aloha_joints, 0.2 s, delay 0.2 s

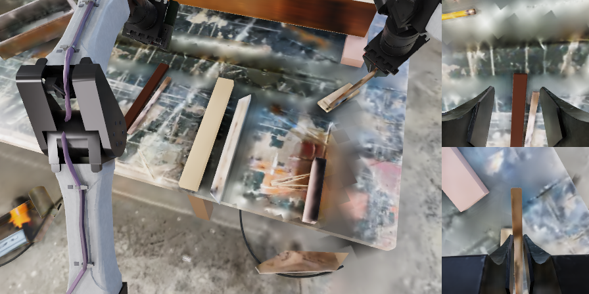R joints 19 145 139 -66 25 64, 534 -177 77, 41 -31 -86, -74 -67 -11, 11. L joints 3 145 138 -49 8 19, 596 326 86, 57 -11 -82, -30 -95 -7, 57. Camera 45 115 624, 46 7 -89, 6 -100 -4
[0.053, 2.528, 2.407, -0.847, 0.138, 0.330, 0.65, 0.327, 2.528, 2.428, -1.146, 0.434, 1.115, 0.13]

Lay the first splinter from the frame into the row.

[0.066, 2.564, 2.421, -0.891, 0.176, 0.363, 0.64, 0.327, 2.541, 2.446, -1.159, 0.434, 1.115, 0.00]
